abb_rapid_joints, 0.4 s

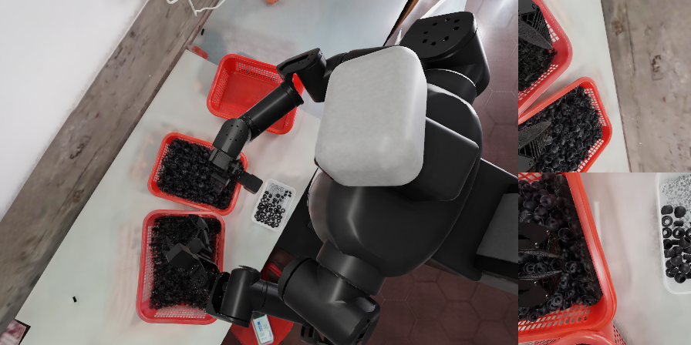R joints -45 -3 79 -66 56 -23 59, 334 152 82, 3 28 -96, 2 96 28, 18. L joints 30 8 24 -131 -1 41 -37, 377 331 220, 78 -23 -58, -29 -96 -1, 92. Camera 172 149 1123, 6 -10 -99, -87 -49 0
T_ROB_R: MoveAbsJ [-45.1,-2.8,79.0,-66.4,56.2,-23.3,59.4], vmax, fine, tool0;
T_ROB_R: g_MoveTo 17.9;
T_ROB_L: MoveAbsJ [30.3,8.5,24.0,-131.3,-0.7,40.5,-36.9], vmax, fine, tool0;
T_ROB_L: g_MoveTo 92.4;

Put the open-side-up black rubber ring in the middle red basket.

T_ROB_R: MoveAbsJ [-45.1,-2.8,79.0,-66.6,56.2,-23.2,59.5], vmax, fine, tool0;
T_ROB_R: g_MoveTo 28.0;
